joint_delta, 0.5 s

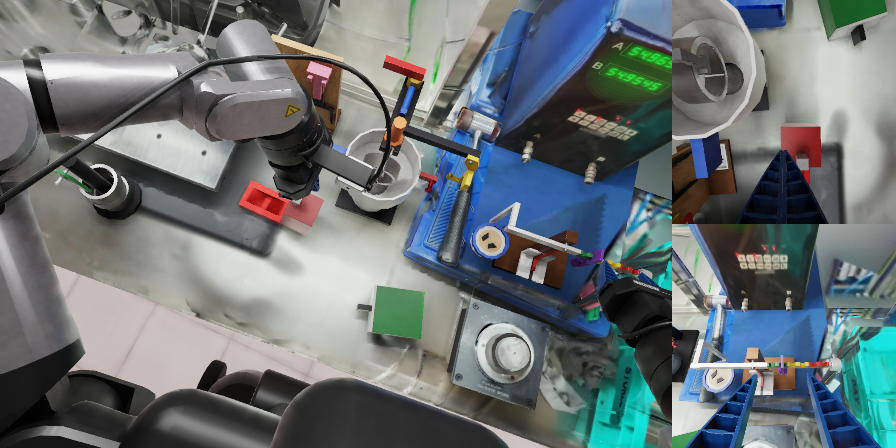R joints 13 -87 -37 -142 113 -71 140, 386 -332 296, 70 0 -71, 1 -100 0, 49. L joints -106 63 -99 -94 -59 -59 -40, 402 123 170, -1 -27 -96, -100 7 -1, 0. Camera 159 44 882, 26 3 -96, 33 -94 6

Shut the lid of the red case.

R500500500500500500500501 L497493501473460491457500
